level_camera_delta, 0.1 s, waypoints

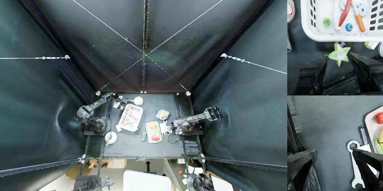R 304 1138 135, 6 96 -28, -97 12 22, 56. L -222 1124 409, 29 91 -28, -24 -22 -95, 41. Camera 1269, 2 90 44, 100 -2 0

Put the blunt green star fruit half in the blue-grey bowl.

R501500499500500500499 L550480490498500502459
